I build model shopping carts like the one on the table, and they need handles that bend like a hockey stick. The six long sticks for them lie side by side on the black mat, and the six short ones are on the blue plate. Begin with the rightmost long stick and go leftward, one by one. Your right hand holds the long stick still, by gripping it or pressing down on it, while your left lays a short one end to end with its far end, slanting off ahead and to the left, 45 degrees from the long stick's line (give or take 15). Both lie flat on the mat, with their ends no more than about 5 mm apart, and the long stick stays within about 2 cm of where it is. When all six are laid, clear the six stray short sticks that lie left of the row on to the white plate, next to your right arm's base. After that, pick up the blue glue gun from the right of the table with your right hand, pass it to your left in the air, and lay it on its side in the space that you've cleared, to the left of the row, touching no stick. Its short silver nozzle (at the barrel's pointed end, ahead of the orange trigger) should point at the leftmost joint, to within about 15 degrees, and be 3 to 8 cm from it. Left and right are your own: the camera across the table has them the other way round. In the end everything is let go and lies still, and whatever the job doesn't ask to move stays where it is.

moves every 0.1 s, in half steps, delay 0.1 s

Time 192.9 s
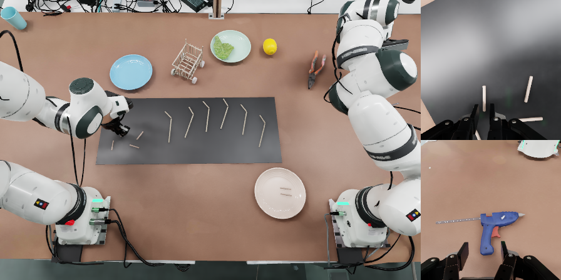C569 R674733404514573433402500479054e612651349 L405750351500600500592500461020e384588294

L505504522
L505502524
L505502524
L505502520
L503504514
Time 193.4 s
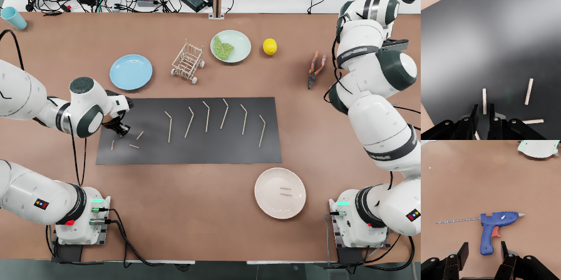C569 R674733404514573433402500479054e612651349 L405750353500600500592500460020e384588295

L500504506
hold
hold
L500496496
L500496496
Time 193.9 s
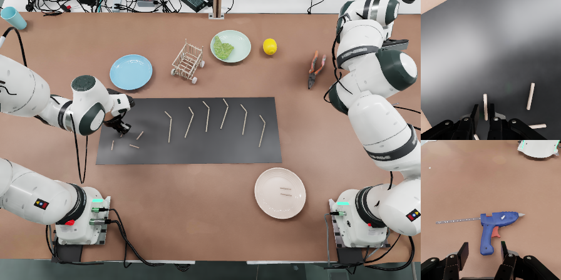C569 R674733404514573433402500479054e612651349 L405751354500600499591500459020e385589298

L500496496
L500496496
L500496496
L500496496
L500496496
L500502496
L500508496502498500500
L500508496
L500512496
L502514496
L502516496502498500494
L502518498502498500494
L502518498502498500495
L502518498
L502516498
L502514498
